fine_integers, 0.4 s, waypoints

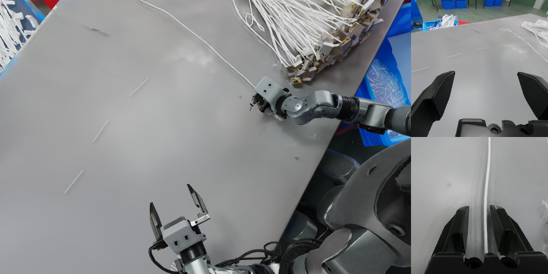R 327 -102 13, 71 -9 -70, 6 -98 19, 25. L 289 284 198, 89 -36 -28, -36 -93 4, 82. Camera 245 226 773, 14 -15 -98, -73 -68 0
32715,-10161,1320,27577,1867,11362,2477,28895,28386,19782,22925,-4007,17126,8180

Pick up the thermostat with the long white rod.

32548,-10134,1329,27575,1963,11302,0,28894,28392,19796,22924,-4008,17132,8180
